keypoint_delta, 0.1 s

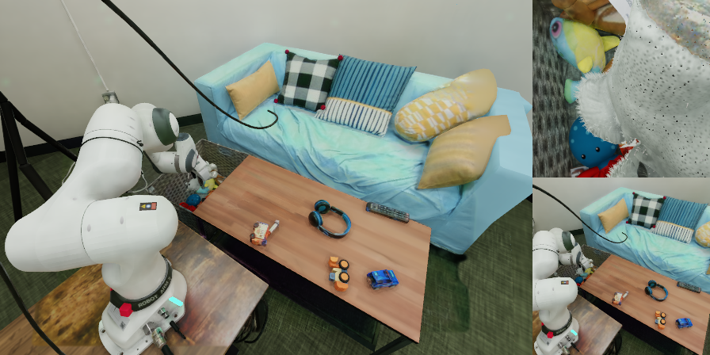R -392 947 866, -1 99 16, 78 10 -62, 52. Camera 820, 0 73 68, 100 0 0

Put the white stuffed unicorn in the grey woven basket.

R494511504498499500493501508
